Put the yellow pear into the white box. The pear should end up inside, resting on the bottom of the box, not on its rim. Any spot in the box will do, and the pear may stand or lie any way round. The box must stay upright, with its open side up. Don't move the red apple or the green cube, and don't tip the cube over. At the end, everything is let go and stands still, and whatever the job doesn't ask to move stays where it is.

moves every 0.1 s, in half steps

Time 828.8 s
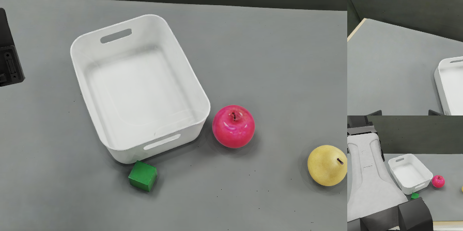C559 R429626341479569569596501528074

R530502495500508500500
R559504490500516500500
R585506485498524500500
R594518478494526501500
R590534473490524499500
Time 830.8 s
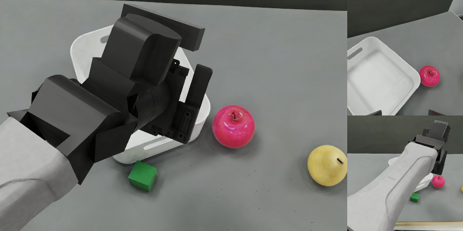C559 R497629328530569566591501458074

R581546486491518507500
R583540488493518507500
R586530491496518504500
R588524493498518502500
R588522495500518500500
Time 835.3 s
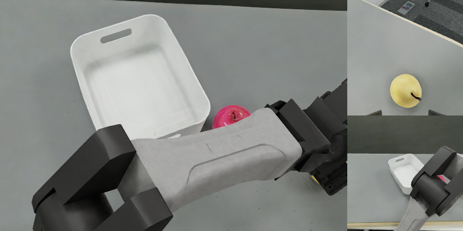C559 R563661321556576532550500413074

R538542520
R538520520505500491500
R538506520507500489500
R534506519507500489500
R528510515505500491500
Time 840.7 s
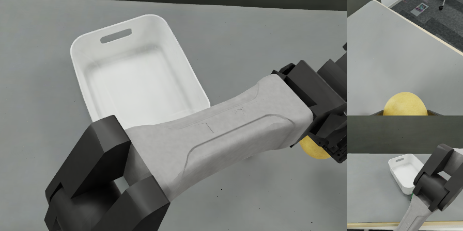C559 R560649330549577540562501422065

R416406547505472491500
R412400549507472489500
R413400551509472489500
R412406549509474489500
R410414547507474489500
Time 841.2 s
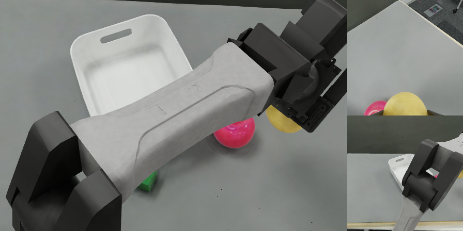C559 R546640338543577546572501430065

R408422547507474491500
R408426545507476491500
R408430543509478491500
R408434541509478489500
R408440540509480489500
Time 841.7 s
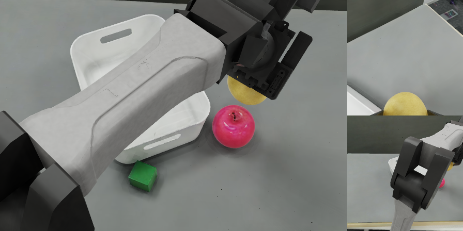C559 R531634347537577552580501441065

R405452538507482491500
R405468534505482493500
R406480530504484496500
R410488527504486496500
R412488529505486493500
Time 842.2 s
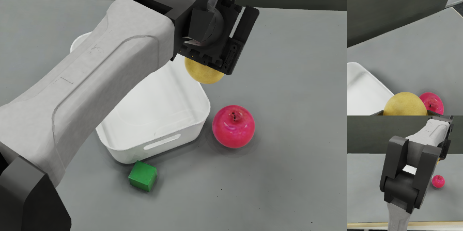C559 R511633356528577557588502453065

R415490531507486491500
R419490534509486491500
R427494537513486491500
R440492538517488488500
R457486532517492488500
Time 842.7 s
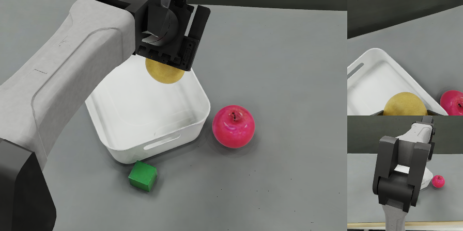C559 R496640360521580556593502462065

R469482531519492488500
R477478530521494488500
R477482526519494490500
R476480525517494490500
R480474524517494490500
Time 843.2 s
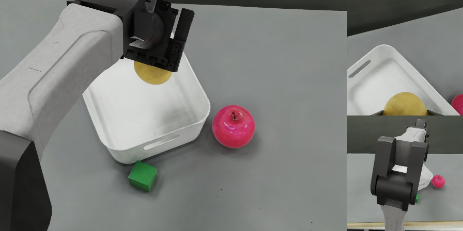C559 R490644363519579558594502467065

R484472524519496490500
R488474517517496490500
R487478515515496490500
R486476518515496490500
R484476520515496490500
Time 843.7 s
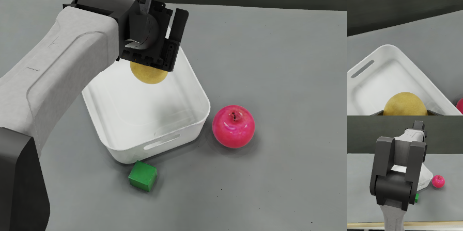C559 R488646365518579559595501468065

R488474517515496492500
R491474515515498492500
R495472513515498492500
R495472511513498493500
R495470511513498493500
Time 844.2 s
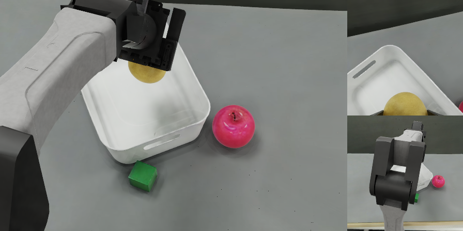C559 R487646365518578560595501469065

R495470511513498493500
R495472511513498493500
R497474508512498495500
R501482506508500495500
R502494504
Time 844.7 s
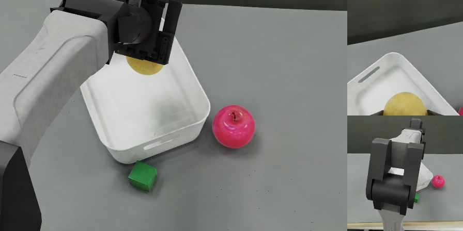C559 R487642367520573565595500470065

R502504498
R500508496
R500508496
R500506498
R500506498
R500506498
R500506498
R500506498
R500506498
R500506498
R500506498
R500504498
R500504498
R500504498
R500504498
R500504498
R500534498
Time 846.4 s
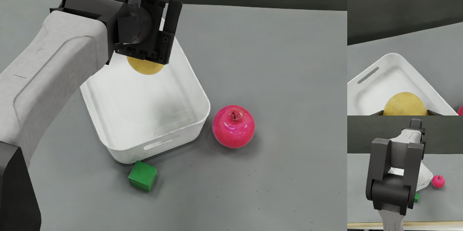C559 R487642367521573565595500469065

R500564498
R500588500
R503584510
R507548525510500497500
R509538531514500497500
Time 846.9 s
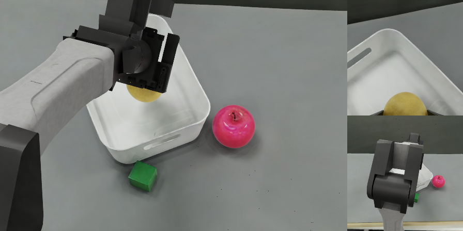C559 R486659363519578560595500469065

R509530533514500497500
R509536527512500497500
R506536523508500497500
R506532521508500497500
R506524521508500497500
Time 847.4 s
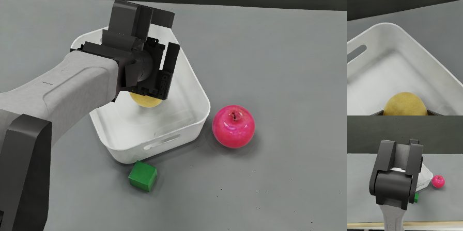C559 R486665364520576562595500469065

R506520521508500497500
R506520519508500499500
R506520518506500499500
R503522514
R503520514
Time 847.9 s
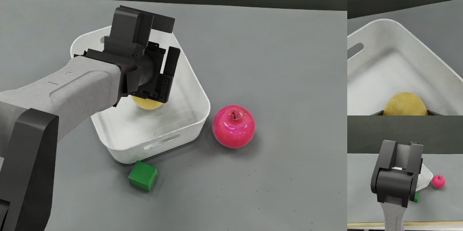C559 R486669365520575563595500469065

R503516514
R503510514
R503506514
R503504514
R503506512
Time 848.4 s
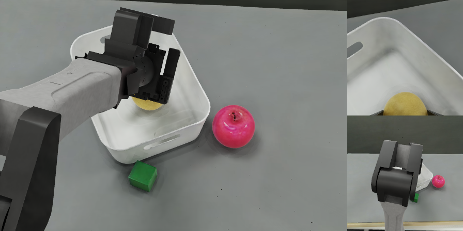C559 R486669365520575563595500469066

R503506512
R503506510
R501504506
hold
hold
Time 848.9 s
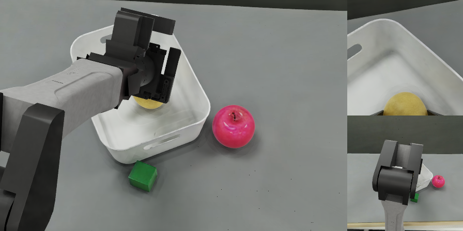C559 R487670366521574564595500469066

hold
R500500500500500500514
R500500498500500500509
R500500498500500500506
hold
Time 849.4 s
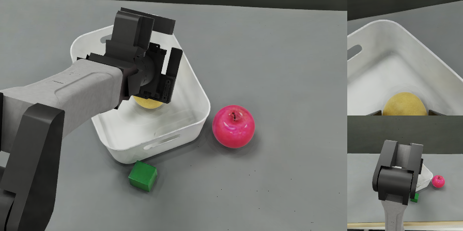C559 R487670366521574564595500469074

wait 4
R497470492
R494442484
R491402473
R491360467
R491338473506500497500
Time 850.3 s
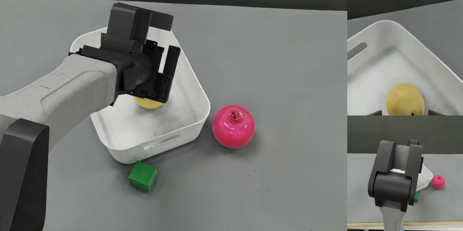C559 R486662363520575563595500469074

R491342475508500497500
R491398475
R491450471
R491484475490498503500
R494486481492500503500
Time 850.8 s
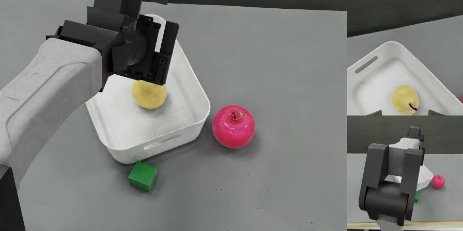C559 R485648361521573565595500469074

R497480488
R497476494
R500476498
R500476500
R500482500
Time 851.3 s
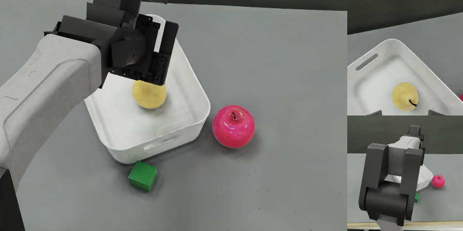C559 R485647360520575563595500469074

R500486500
R500490500
R500494502
hold
hold
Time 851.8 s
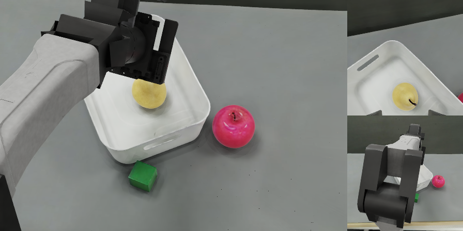C559 R485645359521574564595500469074

hold
hold
hold
hold
hold
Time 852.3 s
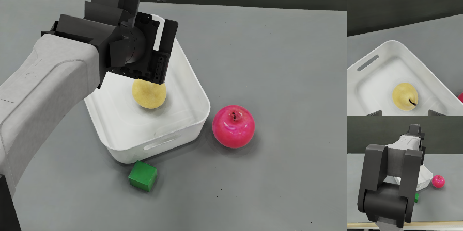C559 R485645359521574564595500469074

hold
hold
hold
hold
hold
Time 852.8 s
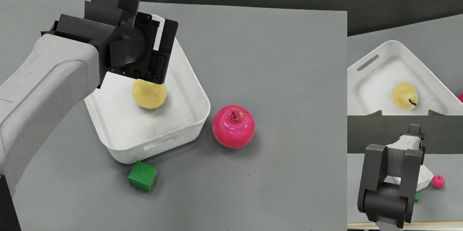C559 R485645359521574564595500469074

done
